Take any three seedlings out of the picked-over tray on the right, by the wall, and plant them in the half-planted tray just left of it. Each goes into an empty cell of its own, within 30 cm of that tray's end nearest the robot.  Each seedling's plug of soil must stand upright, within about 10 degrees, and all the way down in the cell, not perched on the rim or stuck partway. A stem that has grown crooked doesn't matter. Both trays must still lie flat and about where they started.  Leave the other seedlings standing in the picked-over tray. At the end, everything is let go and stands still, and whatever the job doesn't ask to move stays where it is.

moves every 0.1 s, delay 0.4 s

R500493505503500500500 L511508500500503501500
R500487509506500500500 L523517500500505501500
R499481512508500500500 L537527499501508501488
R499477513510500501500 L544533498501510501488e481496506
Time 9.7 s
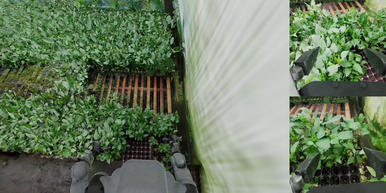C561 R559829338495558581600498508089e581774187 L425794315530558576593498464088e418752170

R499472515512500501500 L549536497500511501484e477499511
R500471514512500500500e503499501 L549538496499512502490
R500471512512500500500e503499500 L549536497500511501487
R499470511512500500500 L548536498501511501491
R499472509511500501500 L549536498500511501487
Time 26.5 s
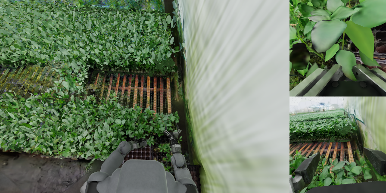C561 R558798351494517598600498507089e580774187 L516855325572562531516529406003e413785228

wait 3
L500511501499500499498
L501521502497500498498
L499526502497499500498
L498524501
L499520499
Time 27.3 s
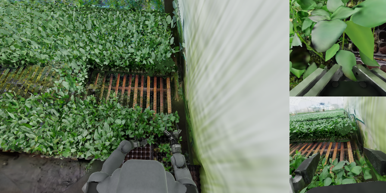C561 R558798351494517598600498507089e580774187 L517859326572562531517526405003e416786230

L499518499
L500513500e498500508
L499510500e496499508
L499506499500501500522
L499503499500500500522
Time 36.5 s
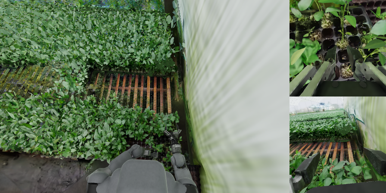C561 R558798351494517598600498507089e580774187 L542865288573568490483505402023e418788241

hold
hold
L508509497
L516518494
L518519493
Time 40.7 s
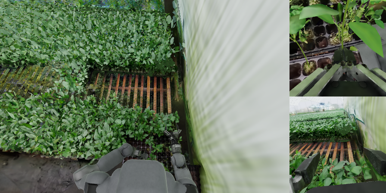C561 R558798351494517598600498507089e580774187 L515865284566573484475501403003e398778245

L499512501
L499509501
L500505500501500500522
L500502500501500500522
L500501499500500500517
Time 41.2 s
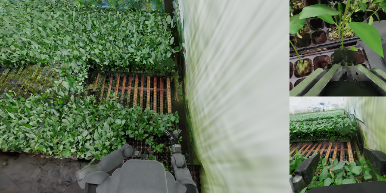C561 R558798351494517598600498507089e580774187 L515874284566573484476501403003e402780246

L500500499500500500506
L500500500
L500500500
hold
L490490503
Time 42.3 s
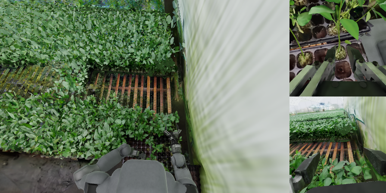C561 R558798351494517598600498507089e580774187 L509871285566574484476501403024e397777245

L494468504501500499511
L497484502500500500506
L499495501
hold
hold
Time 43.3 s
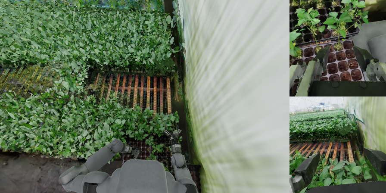C561 R558798351494517598600498507089e580774187 L498846288566574484475502403050e383766243

hold
hold
hold
hold
hold
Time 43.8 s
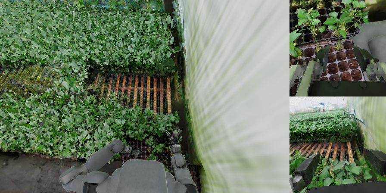C561 R558798351494517598600498507089e580774187 L498846289566574484475502403050e383766243

hold
hold
hold
hold
hold
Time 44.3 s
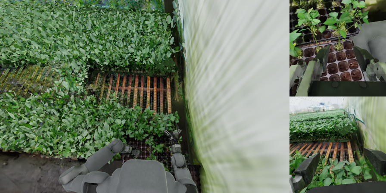C561 R558798351494517598600498507089e580774187 L498846289566574484475502403050e383766243

done
